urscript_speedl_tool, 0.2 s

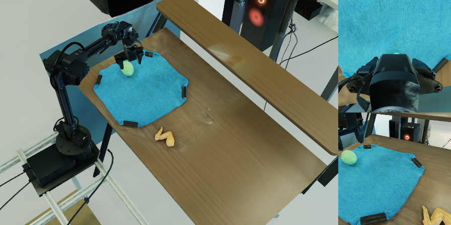R -132 897 810, 0 100 2, -91 1 -42, 55. Camera 980, 0 83 56, 100 0 0

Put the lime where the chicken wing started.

speedl(in_tool([-0.051, 0.005, 0.034, 0.00, 0.00, 0.00]), a=5)
rq_move(0)
